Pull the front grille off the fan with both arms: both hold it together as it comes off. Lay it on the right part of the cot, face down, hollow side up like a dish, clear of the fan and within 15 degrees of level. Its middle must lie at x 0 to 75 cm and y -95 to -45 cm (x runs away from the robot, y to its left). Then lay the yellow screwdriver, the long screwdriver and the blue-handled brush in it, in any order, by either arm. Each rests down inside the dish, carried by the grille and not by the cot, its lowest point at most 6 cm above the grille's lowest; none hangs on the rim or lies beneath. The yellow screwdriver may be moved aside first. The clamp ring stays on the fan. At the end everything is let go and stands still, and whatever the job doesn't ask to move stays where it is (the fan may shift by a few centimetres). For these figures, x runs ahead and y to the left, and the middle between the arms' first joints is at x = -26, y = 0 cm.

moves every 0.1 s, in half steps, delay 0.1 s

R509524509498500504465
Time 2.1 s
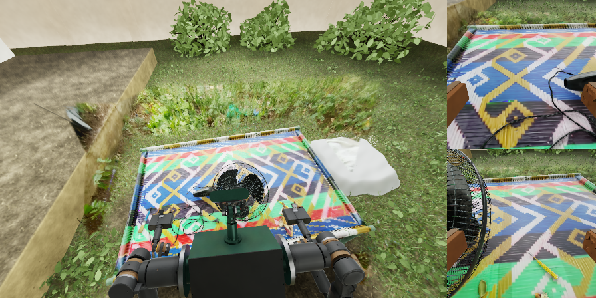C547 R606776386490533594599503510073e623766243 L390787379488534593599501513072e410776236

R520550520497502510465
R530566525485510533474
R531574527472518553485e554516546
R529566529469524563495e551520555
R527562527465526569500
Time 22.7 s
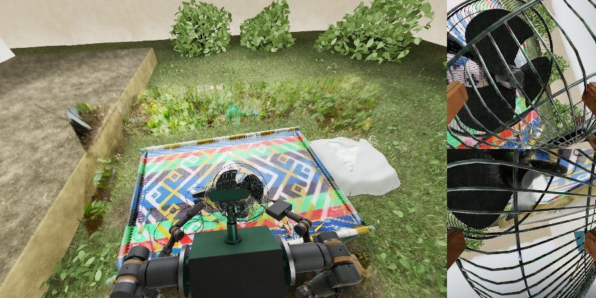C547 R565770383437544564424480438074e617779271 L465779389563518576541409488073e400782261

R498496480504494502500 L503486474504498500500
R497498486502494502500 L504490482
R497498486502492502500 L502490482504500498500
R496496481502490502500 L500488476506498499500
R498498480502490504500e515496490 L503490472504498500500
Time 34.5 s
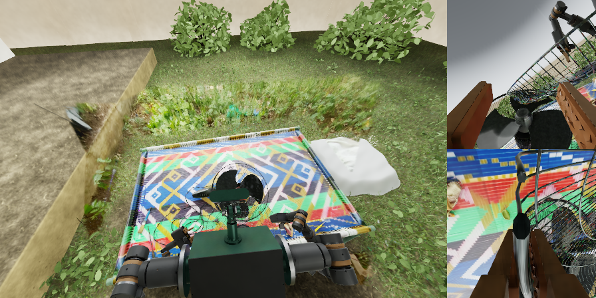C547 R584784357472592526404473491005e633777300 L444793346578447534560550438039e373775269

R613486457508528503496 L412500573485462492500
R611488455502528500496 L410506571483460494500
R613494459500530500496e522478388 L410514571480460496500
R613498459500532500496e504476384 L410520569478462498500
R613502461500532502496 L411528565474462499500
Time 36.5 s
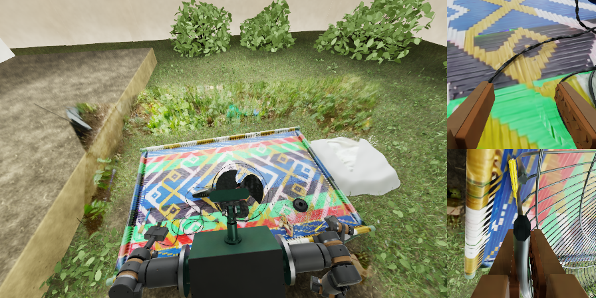C547 R677812362518591537456474586005e631778272 L374837366505562578600497497038e380769236

R459576582500522502496 L467516412457474490500
R447564585500522502496 L468510404459472492500
R447552587502518502496 L470502402460474494500
R449542585502514502496 L476496405464476494500
R466544573500508502496 L481490412468480497500
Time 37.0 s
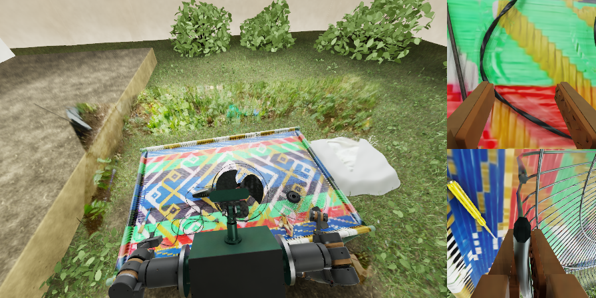C547 R665829383524591534471473592005e618783289 L366840341495588548597493524038e384767231

R481548562 L484488418472482499500
R492550539 L486486436478486500500
R496550520 L491486447484490500500
R499540506 L493486451486490501500
R500530502 L493488449484490500500
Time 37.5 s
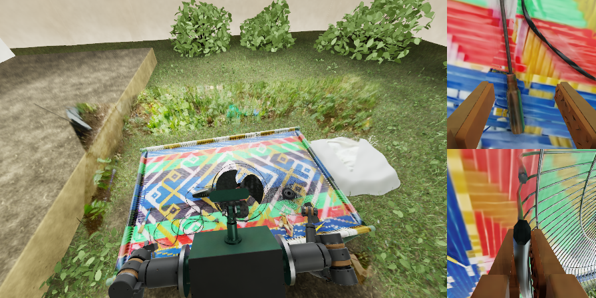C547 R663841393524591534472473592005e616783297 L363837323490596528593498538038e384765227

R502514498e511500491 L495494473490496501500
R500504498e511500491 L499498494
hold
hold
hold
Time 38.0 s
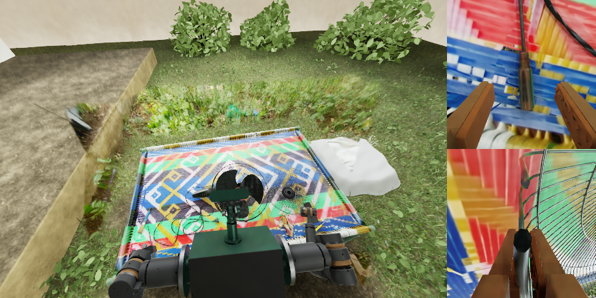C547 R663842394524591534473472592005e617783297 L362836319489597523592500540038e385765227

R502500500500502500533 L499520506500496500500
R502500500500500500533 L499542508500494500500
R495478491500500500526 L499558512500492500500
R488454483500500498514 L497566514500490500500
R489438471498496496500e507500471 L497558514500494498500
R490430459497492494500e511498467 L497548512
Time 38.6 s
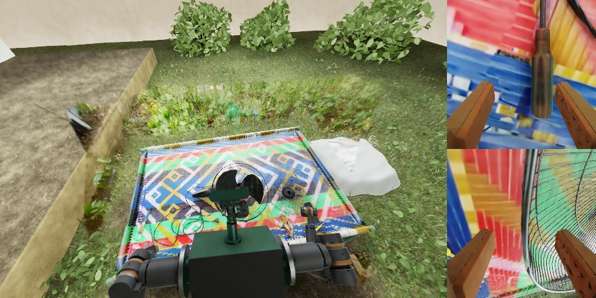C547 R661834390524591534472473592037e617783294 L361850322488597523589500546038e387768230

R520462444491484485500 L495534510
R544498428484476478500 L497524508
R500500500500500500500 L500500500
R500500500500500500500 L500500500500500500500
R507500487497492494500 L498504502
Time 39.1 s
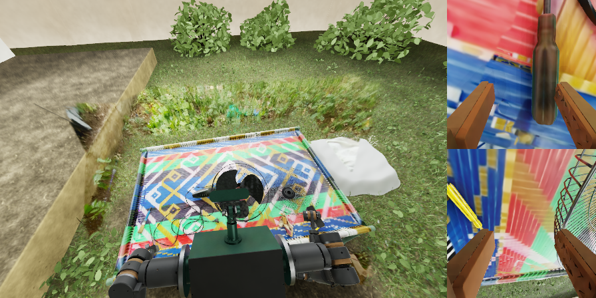C547 R663829383528590533461480590037e620782286 L361852323488597523589500546038e388769231

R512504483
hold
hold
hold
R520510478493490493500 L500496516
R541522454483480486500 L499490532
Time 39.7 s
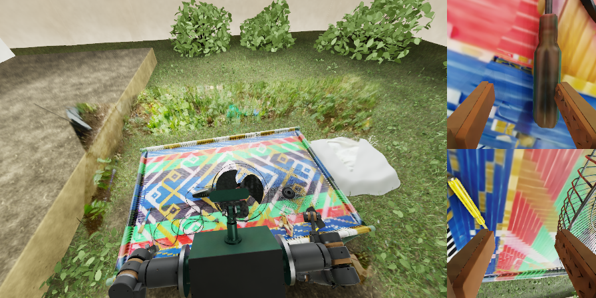C547 R666830379530590531456484589037e623781283 L360851324487597523589500547038e387770233

R548526447483480486500 L497494544
R545526452485484486500 L497502548500498500500
R539522458489488491500 L496514538
R530518465493492493500 L495522526
R518510482e497498488 L497522514
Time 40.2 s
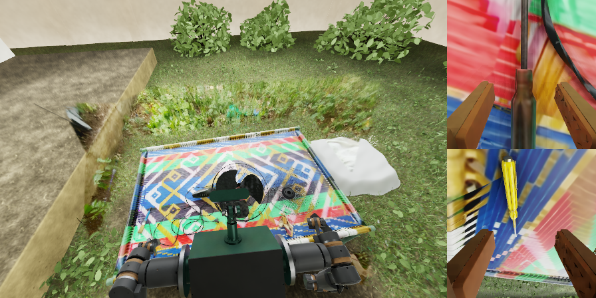C547 R677837367536590525444500583037e629779276 L360854333487597523588500547038e386773241

R505504494e492502499 L497518508
L500510504
hold
hold
hold
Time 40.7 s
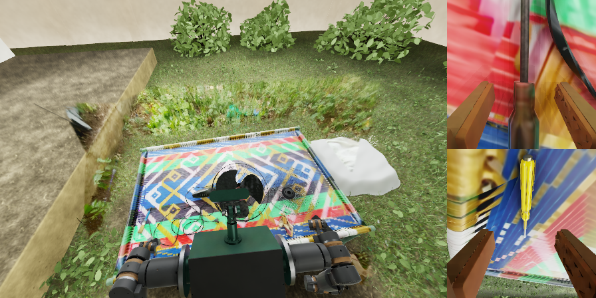C547 R678837366537590524444501583037e629779275 L359856334487597523588500547038e386774243

hold
R505520507 L500502498500500500462
R511540513 L500506498500500500462
R516556516 L500506500500500500471
R520564518500498502500 L500502500500500500483
R520556516 L500500500500500500485
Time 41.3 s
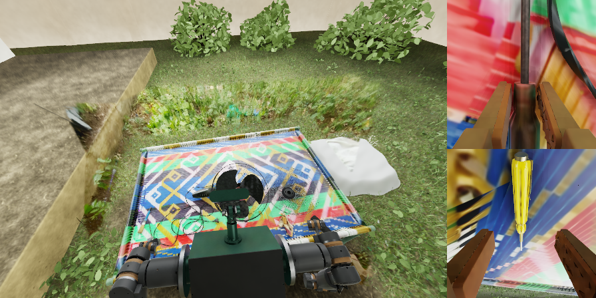C547 R680848369536590524443501582037e629780278 L359856334487596523588501547015e386774243

R521546512e496506524 L500500500500500500485
R515532510e492506519 L500500500500500500485
R509524507
R504512502
hold
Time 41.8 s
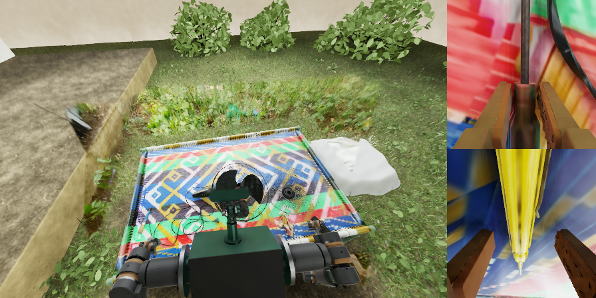C547 R684856372536590524443500582037e630780282 L359856334487596523588501547015e386774243

hold
hold
R500502500500500500463
R500502500500500500463
R500502500500500500472
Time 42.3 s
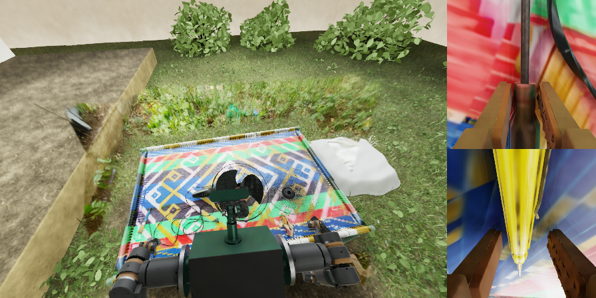C547 R684856372536590524443501582022e630780282 L359856334487596523588501547015e386774243

R500502500500500500484
R500500500500500500489
R500500500500500500489
R500482500500500500489 L504474498
R500462498 L506446497
